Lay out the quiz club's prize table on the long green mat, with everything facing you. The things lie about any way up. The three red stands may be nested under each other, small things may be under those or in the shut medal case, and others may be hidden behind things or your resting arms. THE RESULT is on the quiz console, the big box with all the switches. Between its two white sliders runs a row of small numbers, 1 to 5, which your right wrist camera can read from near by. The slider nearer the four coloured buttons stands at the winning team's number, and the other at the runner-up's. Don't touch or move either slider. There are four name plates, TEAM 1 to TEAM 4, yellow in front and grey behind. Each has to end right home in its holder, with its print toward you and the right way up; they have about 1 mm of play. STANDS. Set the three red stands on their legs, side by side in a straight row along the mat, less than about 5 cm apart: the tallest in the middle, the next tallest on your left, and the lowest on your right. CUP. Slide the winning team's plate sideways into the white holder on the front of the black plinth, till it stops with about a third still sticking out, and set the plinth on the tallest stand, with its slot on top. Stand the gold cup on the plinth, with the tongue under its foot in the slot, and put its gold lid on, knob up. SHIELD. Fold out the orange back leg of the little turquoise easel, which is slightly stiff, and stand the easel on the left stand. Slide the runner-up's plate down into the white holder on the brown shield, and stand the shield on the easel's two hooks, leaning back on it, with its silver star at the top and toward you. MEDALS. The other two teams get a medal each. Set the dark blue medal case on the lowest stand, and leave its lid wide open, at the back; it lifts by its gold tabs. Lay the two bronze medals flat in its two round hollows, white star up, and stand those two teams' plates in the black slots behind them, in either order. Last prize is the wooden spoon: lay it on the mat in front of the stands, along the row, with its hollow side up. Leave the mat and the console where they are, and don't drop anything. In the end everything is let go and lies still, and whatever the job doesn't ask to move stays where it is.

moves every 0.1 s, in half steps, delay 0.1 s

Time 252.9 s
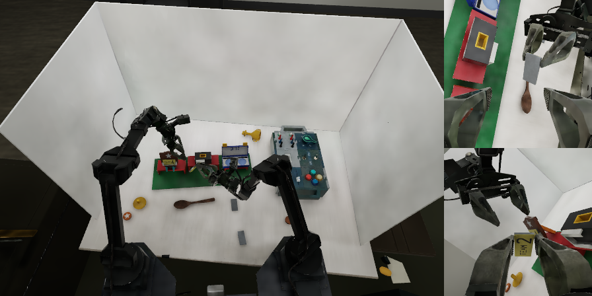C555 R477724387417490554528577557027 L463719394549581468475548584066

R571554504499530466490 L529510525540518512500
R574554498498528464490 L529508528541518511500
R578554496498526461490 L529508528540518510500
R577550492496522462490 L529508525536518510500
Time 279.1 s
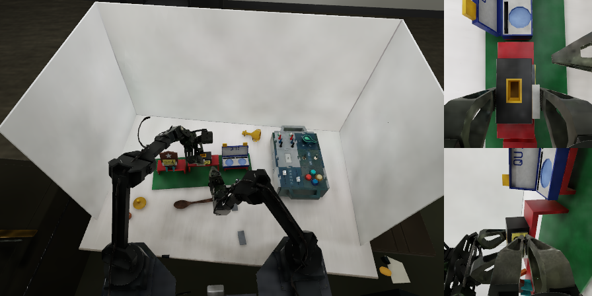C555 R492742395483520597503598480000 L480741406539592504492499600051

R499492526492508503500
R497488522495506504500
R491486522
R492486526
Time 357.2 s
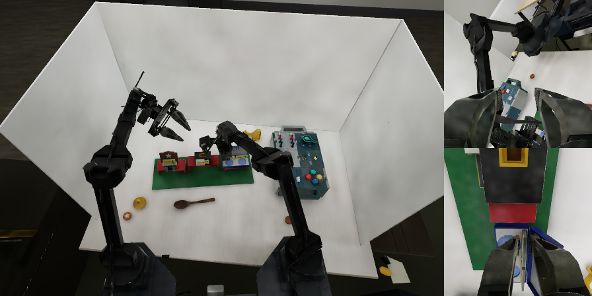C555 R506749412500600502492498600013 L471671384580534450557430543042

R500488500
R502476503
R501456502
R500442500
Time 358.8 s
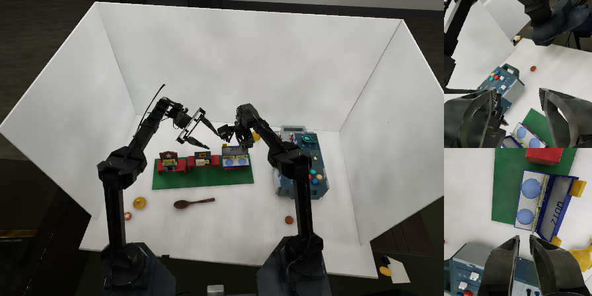C555 R528729410501599486477514596013 L497684385581541458559449563054

R567492482484488505500 L554548494485488514500
R580488476480486507500 L567556492482486516500
R562492485485492504500 L550540489489492511500
R561492481485492507500 L550542487489492511500
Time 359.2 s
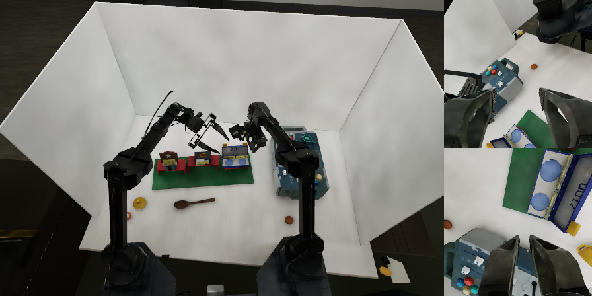C555 R539727407500597477469522593013 L506690385581544460558458570054

R562492473483488511500 L551546488488488514500
R576488467480486513500 L563556484485486517500
R583486464479486516500 L570558476485486517500
R580484464479486516500 L571560474486486518500
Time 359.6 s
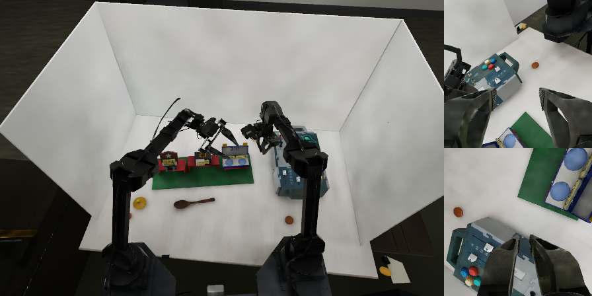C555 R549725403496595468459528587013 L515696383580548464555467577054

R574484461481486517500 L566562474486484518500
R568484458482488519500 L564564471486484518500
R564484456483488521500 L562562470488484517500
R563484457484488522500 L561562468489484519500
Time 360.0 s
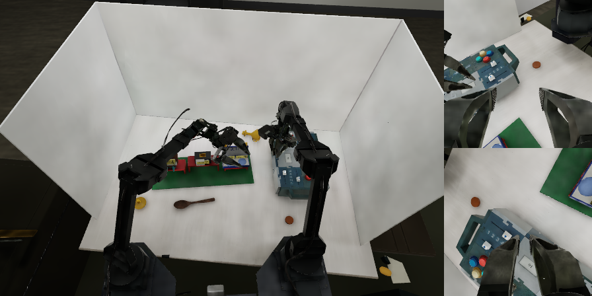C555 R562722396489590458448531580013 L527705379578553468549479584054

R559484455483488523500 L559564465489484519500
R556482455484490525500 L558562463491484517500
R553480454487490525500 L555564460491484517500
R550480454487490525500 L553562457492484516500
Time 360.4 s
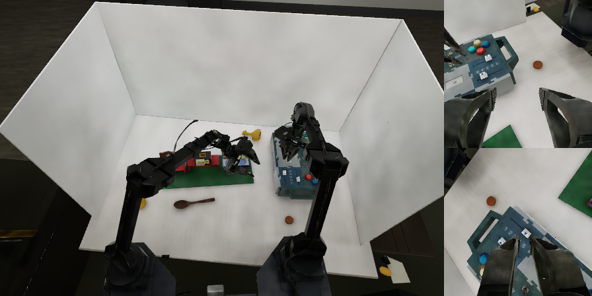C555 R571718389480585450438528573013 L538714373576559473542488590054

R548480453488492527500 L552564455492482516500
R545482453488492527500 L549566455493482518500
R542480456491492527500 L548564451495482516500
R540478454492492529500 L545566450495484516500
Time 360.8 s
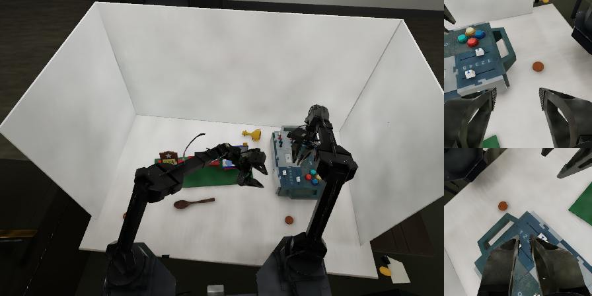C555 R579714382471578445429521568013 L547723366573565479531496595054

R539478455492494529500 L542562450497482515500
R527488469493498518500 L540566447497482515500
R512498483494500509500 L537566444499482516500
R504502492496500505500 L537564444498482514500
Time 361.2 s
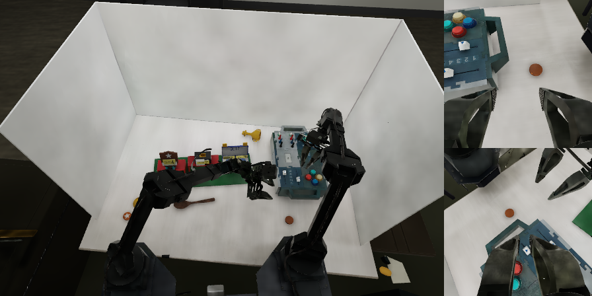C555 R584711377462573443425512565013 L555732358570570485520500598054

R502502493 L535564443500482513500
R501502494 L533564444501484512500
R501504494 L528560448503484510500
R504504495 L519546463503490508500
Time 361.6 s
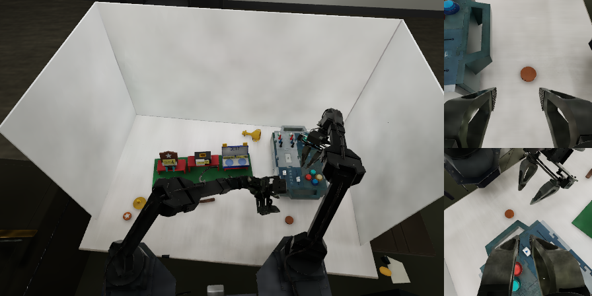C555 R584711376462572443425511565013 L562742349567574493508502600054

R503504498 L517542477502494506500
R503504498 L516542485501496504500
R502504499 L517538489
R502504499 L521526491503498500500
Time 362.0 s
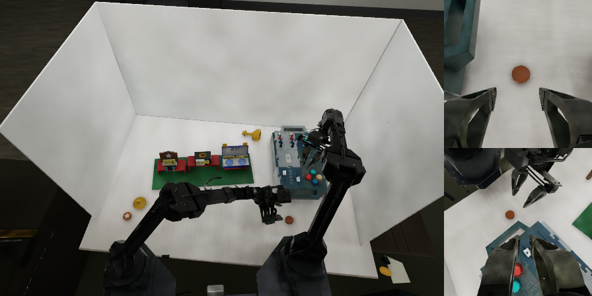C555 R584711376461572442424511565013 L565749344564576496504502600054

L521518491
R500504500 L518518494
L517516492503500500500
L515516493
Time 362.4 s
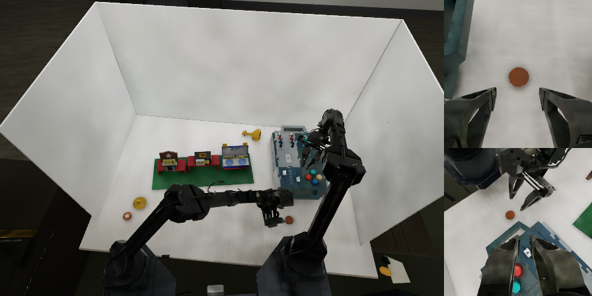C555 R584711376461571442424511565013 L568752343564577497503502600054

L515514493503498500500
L514514495
L512508496
L506506498
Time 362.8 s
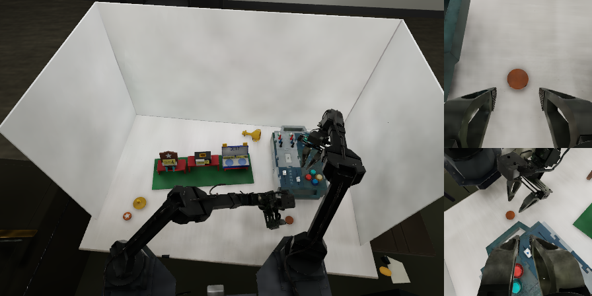C555 R584711376461571442424511565013 L569754342564577498501501600054

L507500500
L506502498
L504500499
L504502499
L504502499
hold
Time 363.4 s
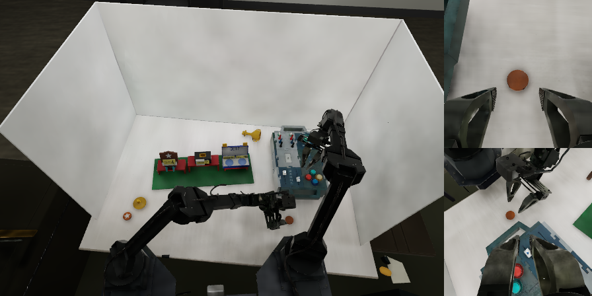C555 R584711376461571442424511564013 L570755342564577499501501600054

hold
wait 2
L511512501
L522522499
L522526499502500499500
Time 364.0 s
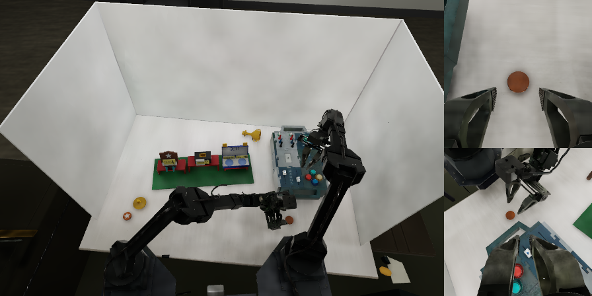C555 R584711376461571442424511564013 L571756342564577499501501600054

L519522498
L517518499
L514516502
L513512500
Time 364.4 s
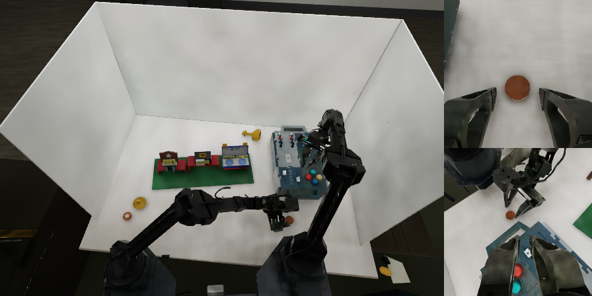C555 R584711376461571442424511564013 L574760342564576499501500600054

L508508501
L507510500
L509510498
L510510500
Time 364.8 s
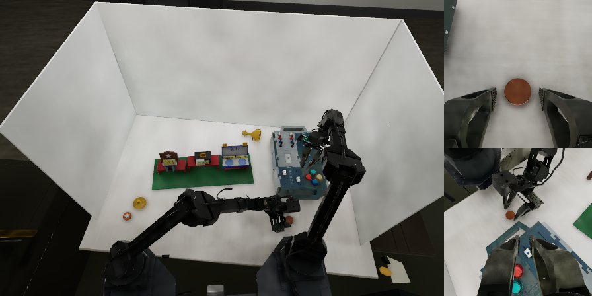C555 R584711376461571442424511564013 L576762342564576499501500600054

L507506500
L504502499
hold
hold
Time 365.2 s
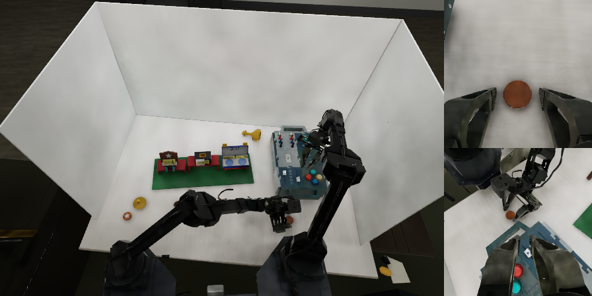C555 R584711376461571442424511564013 L577763342565576499501500600054

hold
hold
L500498500500500500460
L500498500498500501460
L500498500500500500460
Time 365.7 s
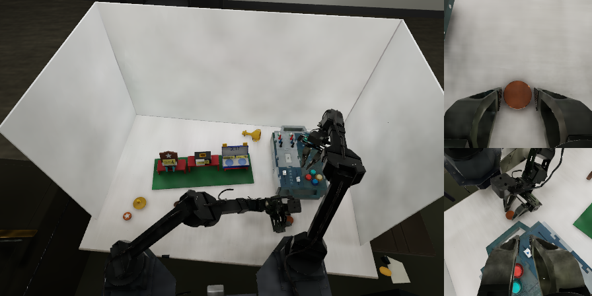C555 R584711376461571442424511564013 L577763342564576499501500600038

L500498500500500500466
L499502498500500500466
L500498500500500500466
hold
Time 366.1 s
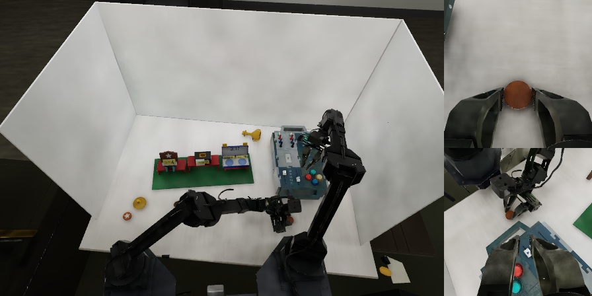C555 R584711376461571442424511564012 L577763342564576499501500600035

hold
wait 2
L499484498
L498468501
L498440504504500499490
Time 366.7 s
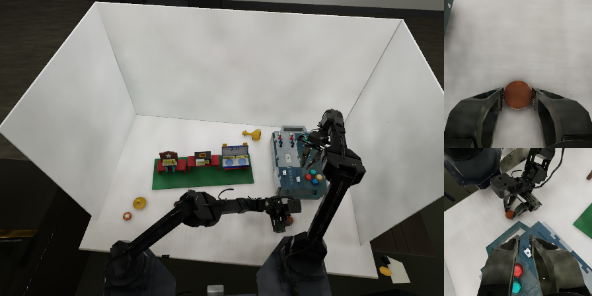C555 R584711376461571442424511564012 L577763342564577499501501600035

L496412508510502497490
L499428506510502497490
L489452511520504497490
L479468519533508497490
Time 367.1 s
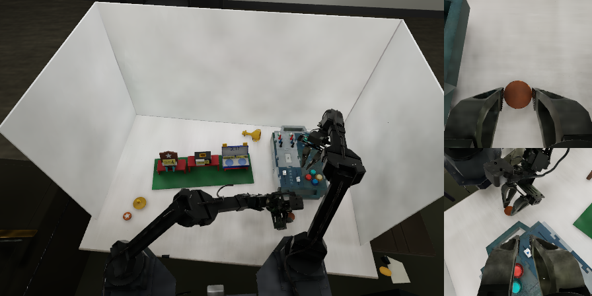C555 R584711376461571442424511564012 L576754343564577502502496600035

L473466523542510498490
L470466523544510499490
L466468521544510499490
L466468518544510499490
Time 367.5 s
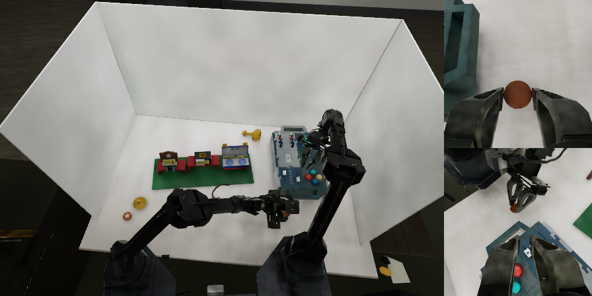C555 R584711376461571442424511564012 L571750346564575516508472596035

L465468517543510500490
L462468516544512502490
L461464515544512502490
L461464515544510502490
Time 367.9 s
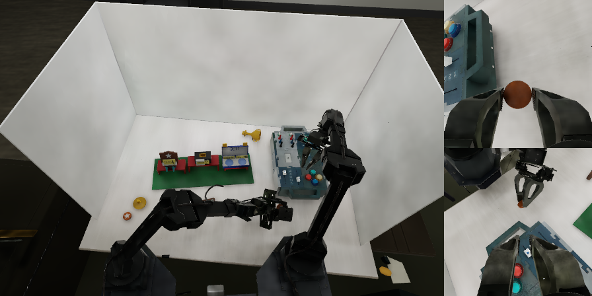C555 R584711376461571442424511564012 L564746349565569531515448584035

R470504498495494504540 L463464511538510501490
R438508495490486507540 L465468507537508502490
R434510493489484509528 L471474505528508501490
R422512487486482508509 L475474504526506501490
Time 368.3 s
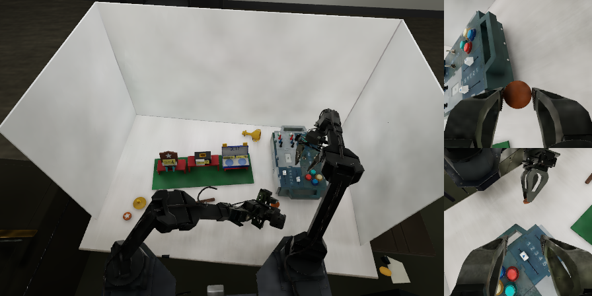C555 R580711376462570439422510562048 L558741351566562542522430568035

R420510481483482511500 L472478503524506502490
R415510477481480512500 L470478503527506502490
R437510480486486508500 L478482501518504501490
R437508477485486507500 L477482500520504503490
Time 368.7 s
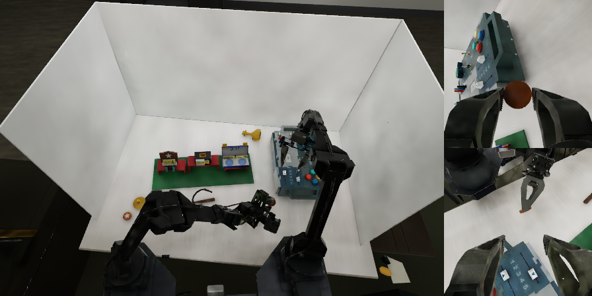C555 R567712374465563431415510552053 L554738351567556548525421556035

R432508471482484506500 L473480498522506503490
R419508466480480507500 L470476498525508503490
R437506473486484505500 L480480500518504501490
R440506468484484505500 L479482499518504501490
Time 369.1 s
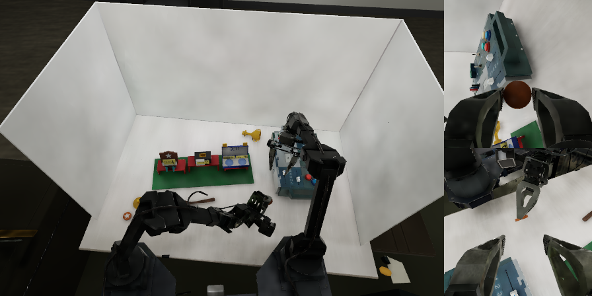C555 R556713371469556423410509543053 L550734351568551553529415544035

R437506460481484505500 L472480496522506503490
R425506454479480506500 L468478494526508505490
R442504464485484504500 L478482497517504502490
R447504460484484502500 L478482494517504502490
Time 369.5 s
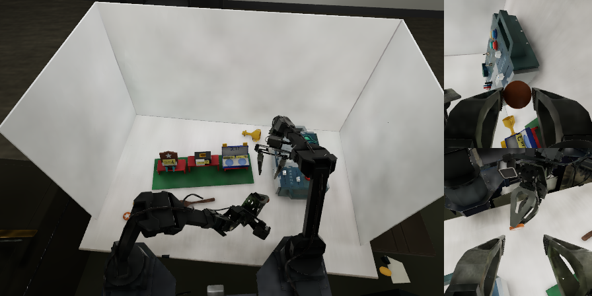C555 R545713366475549417406509533053 L546731351569545557532411531035

R443506453480484503500 L472480493522506503490
R437504447477482503500 L471478492525506503490
R446502456484484502500 L475486494518504504490
R471502472490492500500 L473482491521506504490
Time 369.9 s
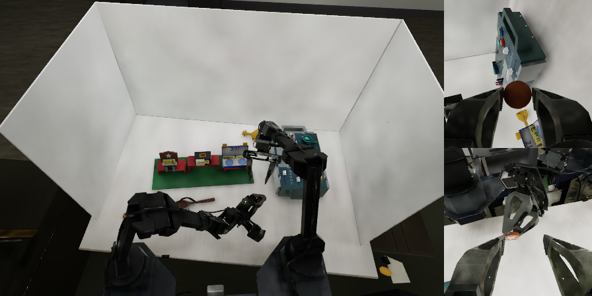C555 R536714360482541411403509524053 L542727350570539560535408519035

R491502484493496500500 L467476490525508503490
R497504490494498499500 L467474490525506503490
R498502491 L470482490522506503490
R498502491 L474488489518504504490
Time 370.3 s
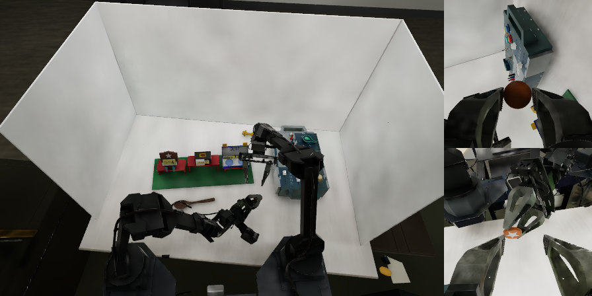C555 R534714359484539409403509521053 L538722349571531563537407504035

R498504491 L478490491512504503490
R498502494 L481492492511502501490
R499502496 L482494493510502503490
L482496493510502503490
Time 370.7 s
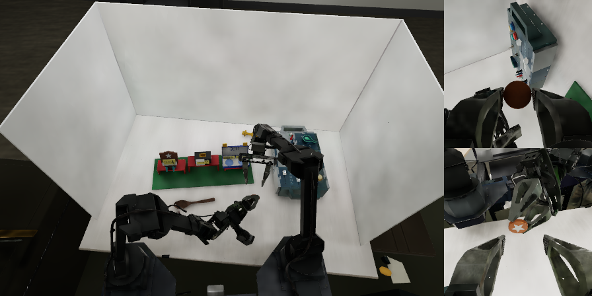C555 R534714358484538409403509521053 L535719348572526564538408495035

L484496492510504503490
L485500494507502502490
L491504494
L492508496
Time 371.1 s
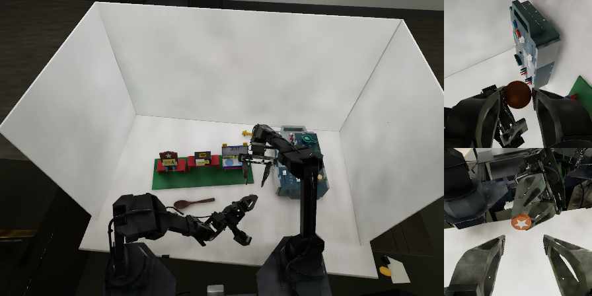C555 R534714358485538409403510520053 L533718347573524564539408489035

L494510495
L493508498
L494506499
L494508499
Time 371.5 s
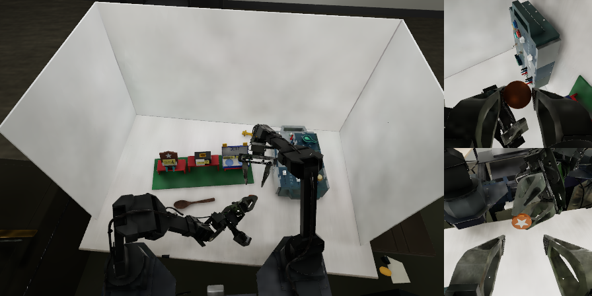C555 R534714358485538409403510520053 L533718347573523564539409489035

L496506501
L497506500
hold
L498504501
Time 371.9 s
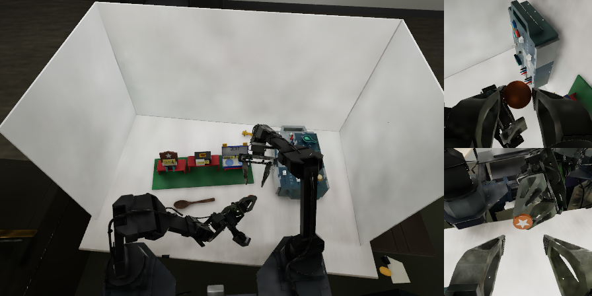C555 R534714358485538409403510520053 L532718347573524564539409489035

hold
L498504501
L498504501
L499504498
L500502500
R497506482
R494510469
R493508468
R492502473
R495500476
